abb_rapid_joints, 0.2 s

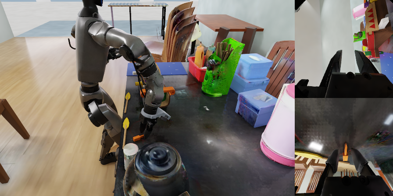R joints -57 -85 111 23 84 38 24, 72 -393 13, -26 -5 -96, 13 -99 1, 29. L joints 22 62 -23 -5 78 -6 75, 144 145 169, 55 -77 31, 42 -7 -91, 32. Camera -124 -886 519, 33 78 -54, 92 -39 0
T_ROB_R: MoveAbsJ [-57.0,-85.0,110.8,23.0,83.9,38.2,24.5], vmax, fine, tool0;
T_ROB_R: g_MoveTo 29.2;
T_ROB_L: MoveAbsJ [22.1,62.0,-22.7,-4.8,78.0,-5.5,74.6], vmax, fine, tool0;
T_ROB_L: g_MoveTo 32.0;

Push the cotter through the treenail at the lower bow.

T_ROB_R: MoveAbsJ [-56.2,-84.9,111.0,23.5,84.3,37.9,24.4], vmax, fine, tool0;
T_ROB_R: g_MoveTo 29.3;
T_ROB_L: g_MoveTo 31.7;
